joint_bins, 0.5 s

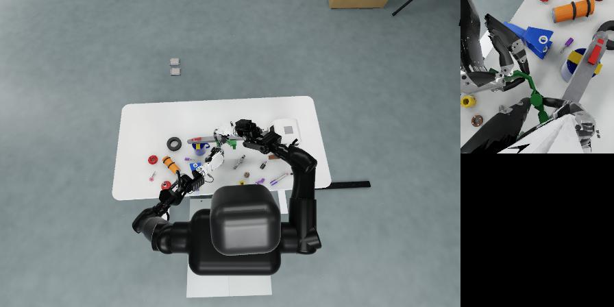R joints 98 -5 -13 59 -47 24 -5, 439 73 175, -35 37 -86, 82 57 -8, 13, tips -17 124 197, -18 158 214, -29 117 165, -49 121 160, -70 124 156. L joints -15 20 -58 -117 -141 -10 -35, 399 90 142, 71 8 -70, 13 -99 1, 6, tips 20 115 205, 22 154 208, 30 114 157, 51 119 153, 72 125 149. Camera 2 26 1207, 35 -1 -94, 0 -100 1

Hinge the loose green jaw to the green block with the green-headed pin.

128 127 128 129 128 127 128 74 128 128 128 128 128 128 128 128 128 128 128 128 128 128 128 128 128 128 128 128 128 128 0 128 128 128 128 128 128 128 128 128 128 128 128 128 128 128
